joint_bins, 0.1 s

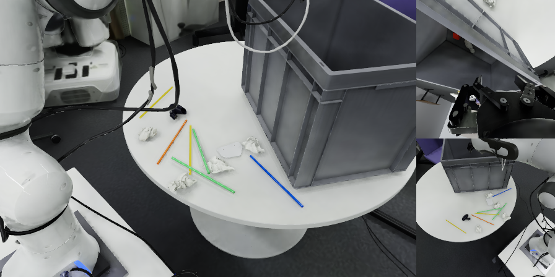R joints 9 21 -13 -79 4 131 -4, 797 -12 484, 52 -3 -85, -1 100 -4, 86. Camera 1 -480 773, 52 52 -68, 70 -71 -1

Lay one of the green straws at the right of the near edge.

132 115 129 109 122 129 124 255
